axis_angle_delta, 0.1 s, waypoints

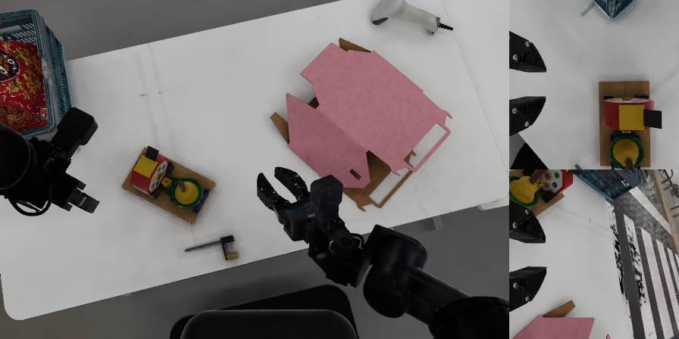R 366 -100 157, 81 29 -52, 16 -95 -27, 29. L 407 275 195, 0 -2 -100, -68 -74 1, 29. Camera 140 -7 1170, 24 -6 -97, -25 -97 0

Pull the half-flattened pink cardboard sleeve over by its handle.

right position: -0.2 -9.8 0.0; rotation: 0.13 0.72 -0.68 20.3; gripper: 3.0
left position: -0.1 0.0 0.0; rotation: -0.02 -0.95 0.30 0.7; gripper: 3.0
